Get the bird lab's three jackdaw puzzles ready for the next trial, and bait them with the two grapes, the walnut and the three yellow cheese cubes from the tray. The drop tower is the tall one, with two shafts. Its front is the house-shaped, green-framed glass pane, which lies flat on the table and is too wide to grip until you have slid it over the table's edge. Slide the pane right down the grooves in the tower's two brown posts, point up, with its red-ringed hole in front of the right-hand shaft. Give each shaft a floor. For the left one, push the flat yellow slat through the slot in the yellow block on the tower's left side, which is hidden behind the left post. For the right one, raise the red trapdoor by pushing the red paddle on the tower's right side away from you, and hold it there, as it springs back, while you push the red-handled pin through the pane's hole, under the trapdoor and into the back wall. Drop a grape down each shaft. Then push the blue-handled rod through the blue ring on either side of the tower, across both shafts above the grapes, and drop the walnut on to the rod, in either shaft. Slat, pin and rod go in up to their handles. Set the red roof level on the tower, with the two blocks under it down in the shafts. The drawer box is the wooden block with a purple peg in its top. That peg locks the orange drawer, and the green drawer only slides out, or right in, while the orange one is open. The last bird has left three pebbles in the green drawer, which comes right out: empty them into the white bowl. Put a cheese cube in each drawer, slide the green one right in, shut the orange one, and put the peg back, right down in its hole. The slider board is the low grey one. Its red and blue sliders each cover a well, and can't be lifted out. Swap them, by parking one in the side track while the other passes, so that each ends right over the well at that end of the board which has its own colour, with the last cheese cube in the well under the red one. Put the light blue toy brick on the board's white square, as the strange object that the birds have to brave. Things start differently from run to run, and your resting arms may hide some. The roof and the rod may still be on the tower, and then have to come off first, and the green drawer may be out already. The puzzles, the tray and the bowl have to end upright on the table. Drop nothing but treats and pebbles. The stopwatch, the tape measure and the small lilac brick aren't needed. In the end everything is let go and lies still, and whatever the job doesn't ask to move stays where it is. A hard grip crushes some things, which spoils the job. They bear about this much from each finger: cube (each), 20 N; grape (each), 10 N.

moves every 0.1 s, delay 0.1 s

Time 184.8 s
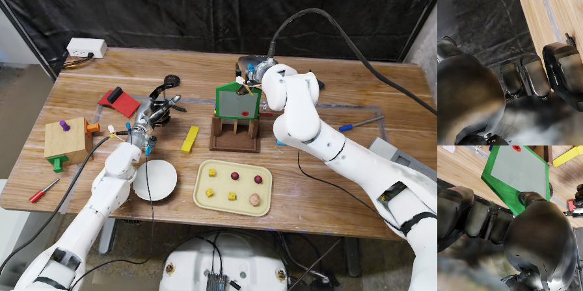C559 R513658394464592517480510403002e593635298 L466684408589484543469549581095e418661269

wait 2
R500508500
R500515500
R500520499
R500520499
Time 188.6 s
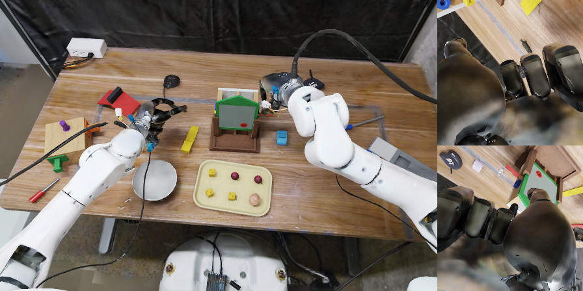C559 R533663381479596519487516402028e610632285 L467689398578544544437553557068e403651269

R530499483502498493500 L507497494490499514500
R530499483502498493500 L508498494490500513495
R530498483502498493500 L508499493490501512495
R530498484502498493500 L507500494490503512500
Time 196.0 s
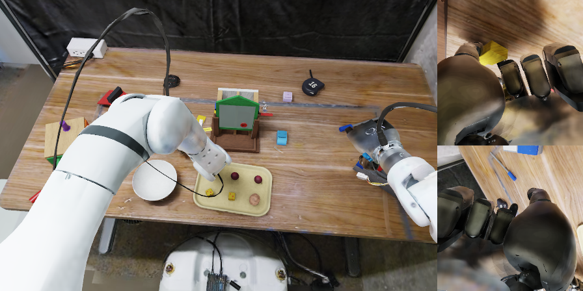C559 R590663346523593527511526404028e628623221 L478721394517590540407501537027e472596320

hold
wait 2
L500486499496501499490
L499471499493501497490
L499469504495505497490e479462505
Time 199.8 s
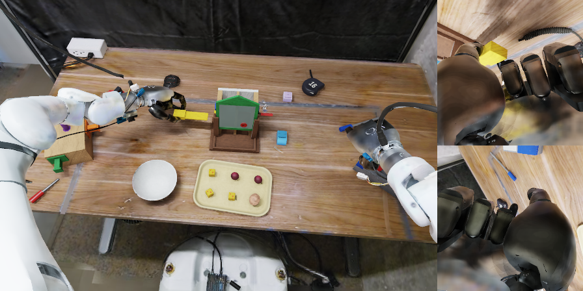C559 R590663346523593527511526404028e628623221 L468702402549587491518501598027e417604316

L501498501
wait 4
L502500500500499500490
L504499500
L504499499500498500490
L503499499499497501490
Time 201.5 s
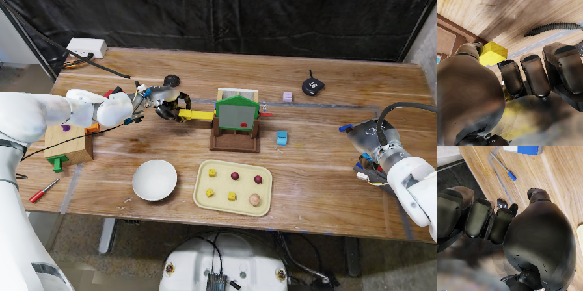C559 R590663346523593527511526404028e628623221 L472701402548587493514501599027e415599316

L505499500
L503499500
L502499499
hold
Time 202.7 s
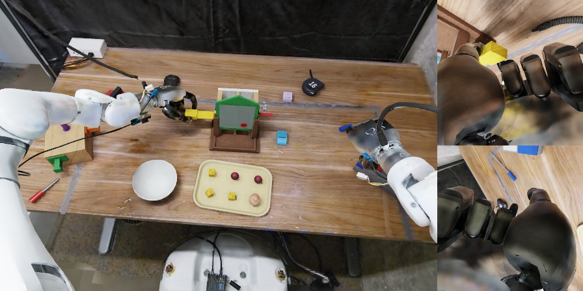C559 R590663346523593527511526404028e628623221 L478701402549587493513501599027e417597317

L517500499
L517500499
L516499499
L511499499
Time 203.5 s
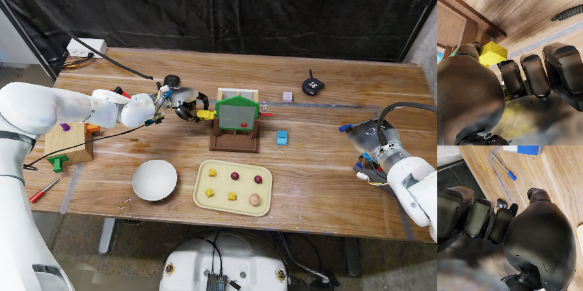C559 R590663346523593527511526404028e628623221 L488701401548588493513501599027e420595319

L508499499
L507500500
L509500499e500503500
L510499499
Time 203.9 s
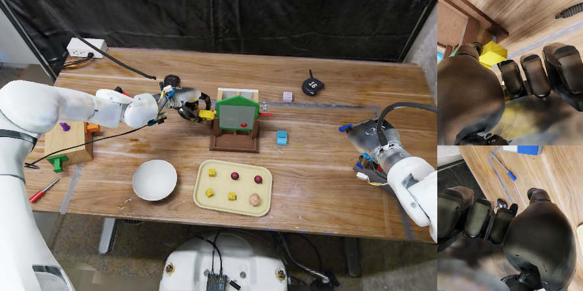C559 R590663346523593527511526404028e628623221 L489701401547588493513501599027e421595319

L507499500
L504499500
L504499500
L503499500
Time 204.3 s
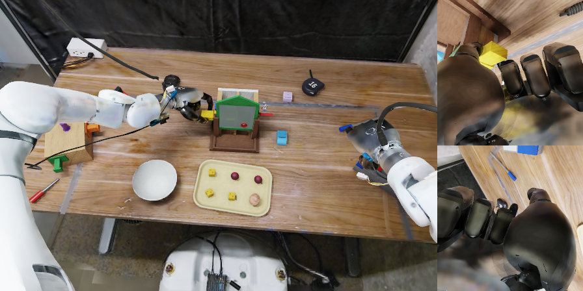C559 R590663346523593527511526404028e628623221 L491701401547588493513501599027e421595319

L503499500
L503499500
L502499500
L502499500
hold
L501500499500500500523
L501500499500500500523
L501499500500500500517
L496501501
L496501501
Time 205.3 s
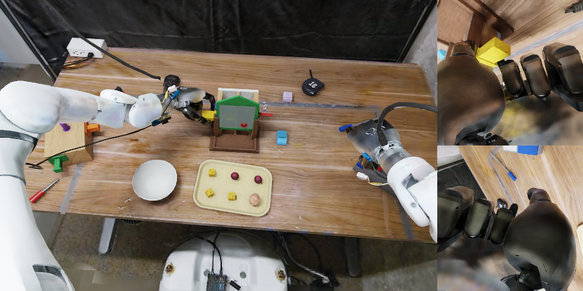C559 R590663346523593527511526404028e628623221 L493700400548587493513501599043e421595319

L496502501
L496502501
L492481501
L488460501
L490444505
L494442504
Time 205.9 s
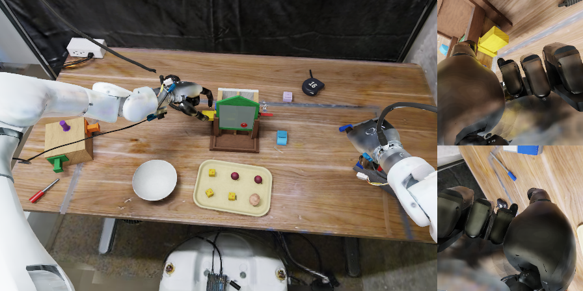C559 R590663346523593527511526404028e628623221 L490691400548588492513502599043e418588317

L497443502501500500496
L498444502e483469484
L499443502e483472482
L501441502
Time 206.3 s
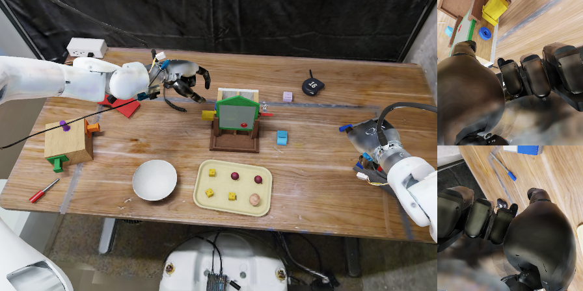C559 R590663346523593527511526404028e628623221 L489670400547588492513502599042e412573312

L502440502501500499496
L500442503
L499464503
L499485502
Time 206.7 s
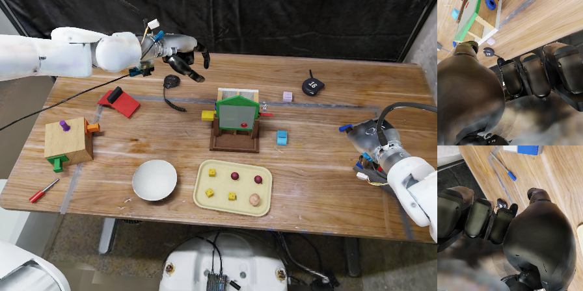C559 R590663346523593527511526404028e628623221 L489649401548587493513501599038e408564307

hold
L498502499
L498502500
L498502500
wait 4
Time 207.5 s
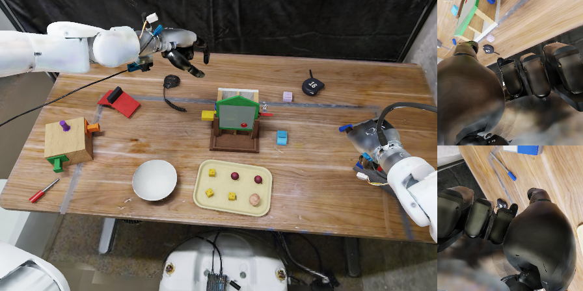C559 R590663346523593527511526404028e628623221 L489647401548587493513501599038e407562306

L501501500e500501501
L506502498500502500500e501503502
L513504495499503499500e502505504
L520505492499504498500e503507505
L526507490499505498500e504509507
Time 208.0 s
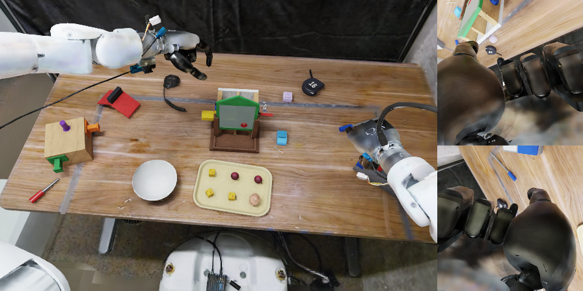C559 R590663346523593527511526404028e628623221 L492648400548587491515502599038e408564307

L532508486498506498500e504512508
L538510482497507497500e505515509
L543510480498508496500e506518510
L546510477498509496500e507520511
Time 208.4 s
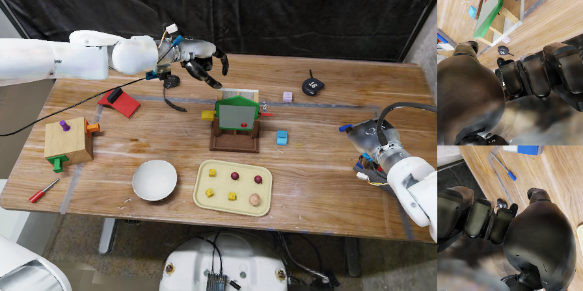C559 R590663346523593527511526404028e628623221 L505652393550585484524504597038e410570310

L550509473497510495500e507522511
L552506471497510494500e508525511
L553504469497510494500e507528510
L553502467497510493500e508530510
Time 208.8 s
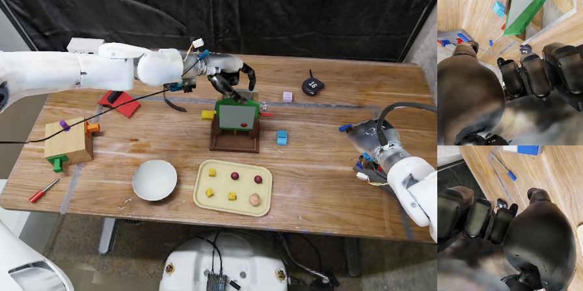C559 R590663346523593527511526404028e628623221 L521655383552582476536505593038e412578314

L554498466497510491500e508533509
L552494466497509491500e508535507
L550490467497508490500e507537505
L547485468498508489500e507538503
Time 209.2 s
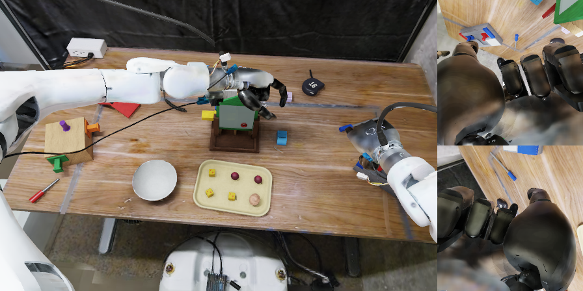C559 R590663346523593527511526404028e628623221 L540655370556575465548505588038e415590316

L542482471498507488500e507540500
L537478475498505488500e506541497
L531475480498503487500e505542494
L525471485499502486500e504543491
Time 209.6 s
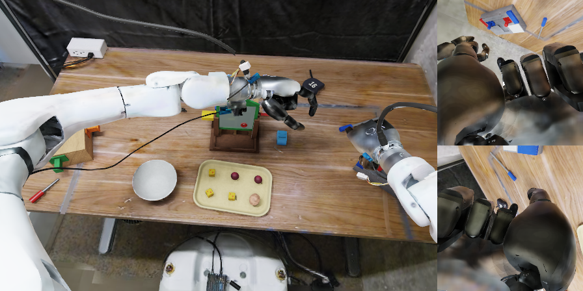C559 R590663346523593527511526404028e628623221 L555648358563566459556499583038e417605316

L517471491499500487500e503544488
L509471497498498487500e502544484
L500472504498496487500e501543481
L490474511499493488500e500543477
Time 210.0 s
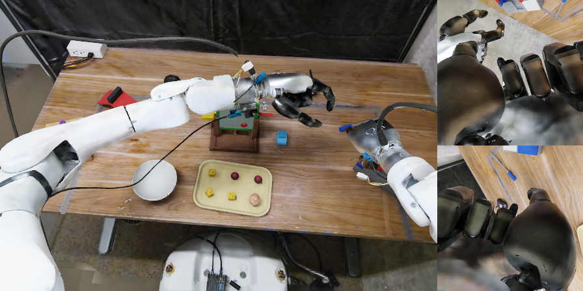C559 R590663346523593527511526404028e628623221 L560638355573554458555491583038e418622311

L481478518499491488500e499542473
L472483522498490489500e498541470
L462491527497488491500e497539466
L452497530497486492500e496537462
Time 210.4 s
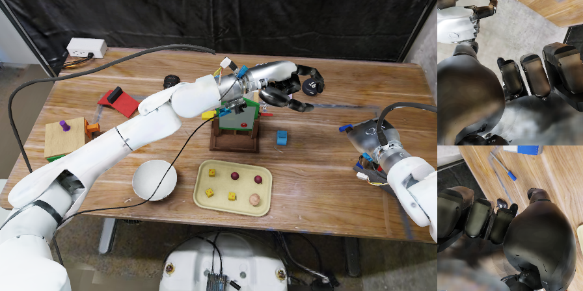C559 R590663346523593527511526404028e628623221 L552631363584543466543486589038e417637301

L442505532497484493500e495534459
L433514532496482495500e494531456
L425522529495481497500e493528453
L418529525494481499500e493525451
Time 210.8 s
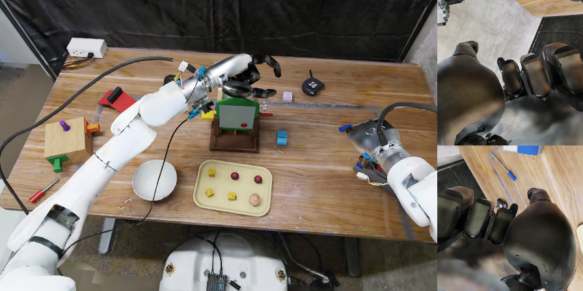C559 R590663346523593527511526404028e628623221 L529635376592537484522488597038e415650285

L410536520494480501500e493521449
L404542514493479503500e492517447
L399547506492479504500e492513446
L396549497492480506500e492508445
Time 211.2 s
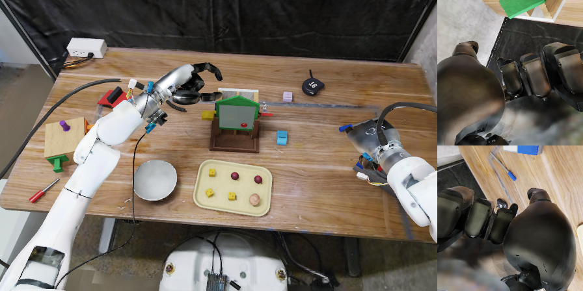C559 R590663346523593527511526404028e628623221 L490652385591541509492497600038e410658263

L393551488491480508500e492504445
L391550480491480509500e492500445
L391547471490480510500e493496445
L393544462490481511500e493492447
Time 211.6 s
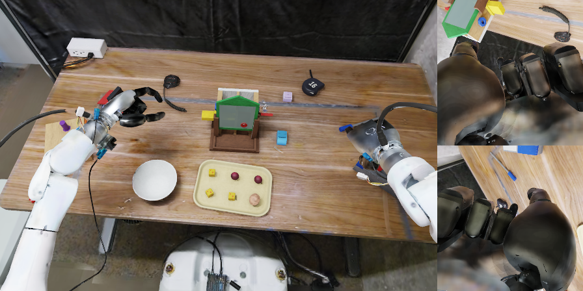C559 R590663346523593527511526404028e628623221 L453670381581553524469505595038e407659245

L395538455490482511500e493488448
L398534449489483512500e494485451
L402527445489484513500e495483454
L407520442490486513500e495481457
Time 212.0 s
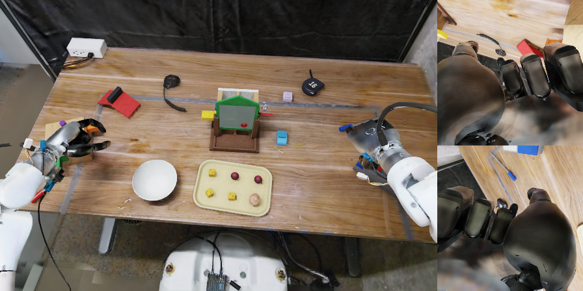C559 R590663346523593527511526404028e628623221 L412685365564570533446510584038e403654226

L413513440490487513500e496479459
L419508440490488513500e496478462
L426502442491488512500e497477466
L433497444491489512500e498477469
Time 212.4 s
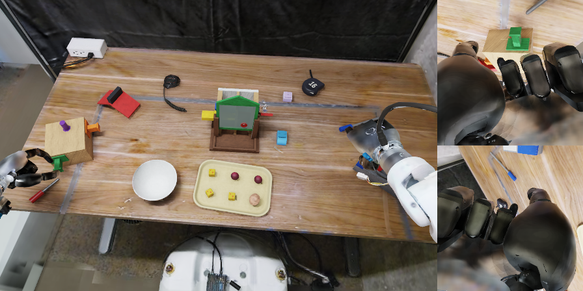C559 R590663346523593527511526404028e628623221 L378690344544584532431509572038e401646211

L440493447491491511500e498478473
L447490452493493510500e498479477
L454488457494493509500e499481480
L461489462494494508500e500483483
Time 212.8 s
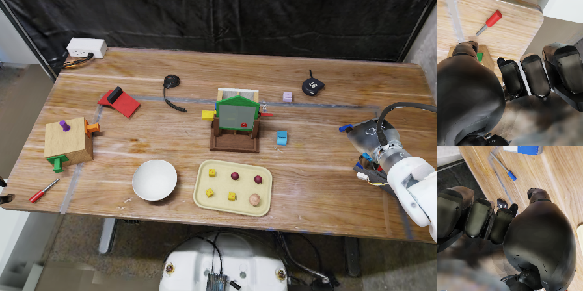C559 R590663346523593527511526404028e628623221 L353687324525593526422504562038e400637200

L468489469495495507500e499485486
L476490476496496506500e500488489
L483492482497497504500e500491492
L490495489e500495495
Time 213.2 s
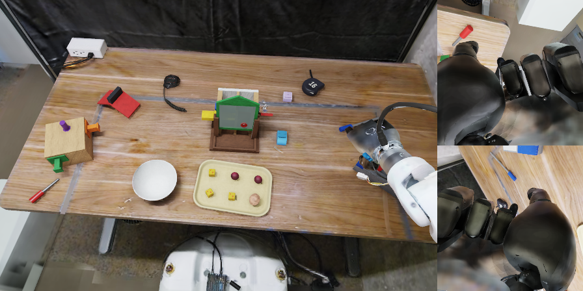C559 R590663346523593527511526404028e628623221 L343684315517596522418501558038e399633196

L495497495e500498498
L498499498
L499500498
L499500498
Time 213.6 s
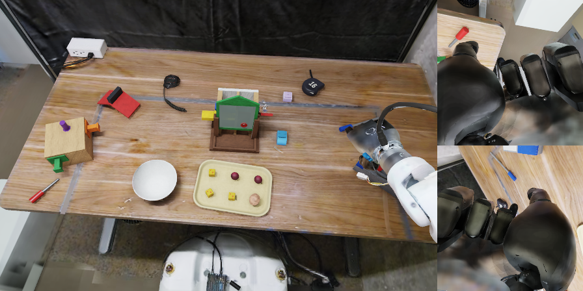C559 R590663346523593527511526404028e628623221 L342683313515596522418500557038e399632195

L499500498
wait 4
L505508509
L510516518
L515520525
L516519526
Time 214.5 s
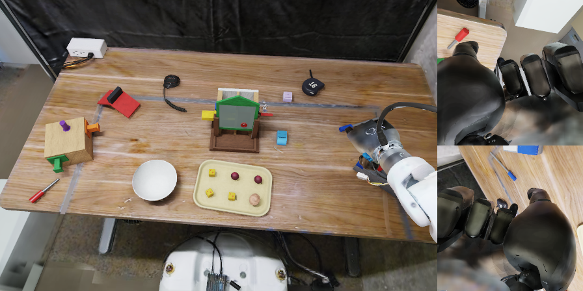C559 R590663346523593527511526404028e628623221 L343687316515597521417501556038e399634197

L516519526
L516519525
L516520525
L515520525
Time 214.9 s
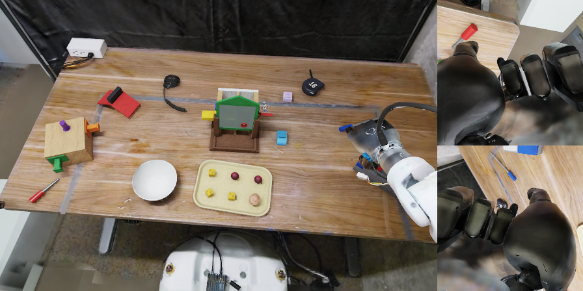C559 R590663346523593527511526404028e628623221 L350696326515596521418501557038e398638203

L510512517
L509511514
L507512514
L509513515
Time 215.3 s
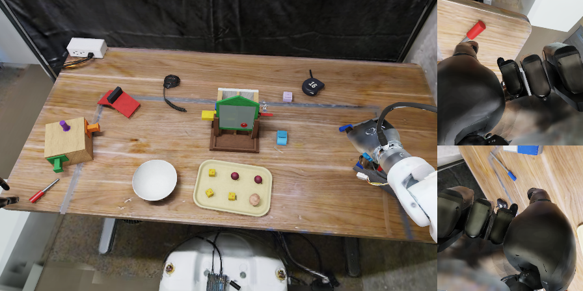C559 R590663346523593527511526404028e628623221 L353700331515596521418501557038e398640207

L506507510
L503507506
L501508504
L502509504
